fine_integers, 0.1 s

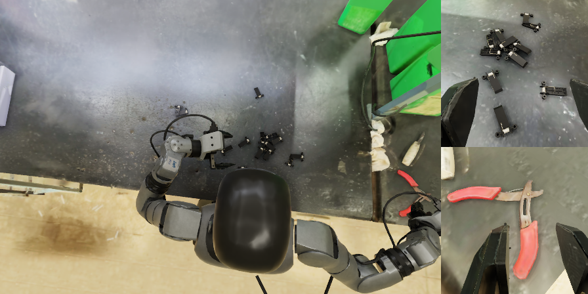R 116 -536 45, 55 -52 -65, -69 -72 -1, 39. L 209 54 95, 19 -86 -47, -97 -22 1, 80. Camera 34 57 813, 24 4 -97, 13 -99 0
11569,-53618,4519,24153,-9773,11206,3920,20884,5364,9503,17636,-13962,10472,7980

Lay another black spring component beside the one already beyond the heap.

11581,-53629,4540,24148,-9748,11215,4022,19048,3145,7641,17255,-15849,8939,7980
